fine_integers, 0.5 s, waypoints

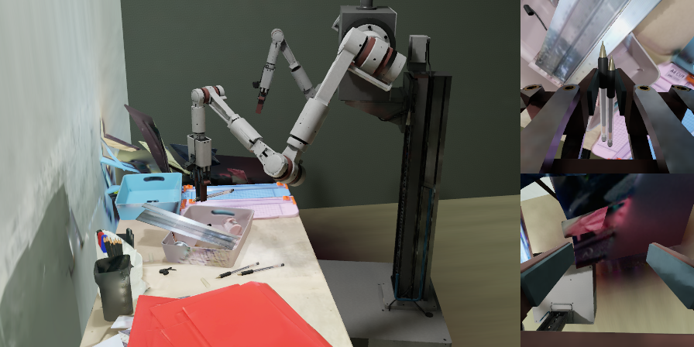R 447 -412 227, 24 0 -97, -1 -100 0, 78. L 556 326 137, 0 0 -100, 65 -76 0, 18. Base. Camera 201 2071 857, 9 -93 -34, -100 -10 0
44665,-41239,22701,-31137,106,-3872,7799,55623,32565,13686,-29422,-10889,-1,1799,0,0,0

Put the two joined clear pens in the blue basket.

44663,-41237,22701,-31137,105,-3871,7799,55611,32537,13697,-29429,-10873,-8,1233,-54,-2449,-253
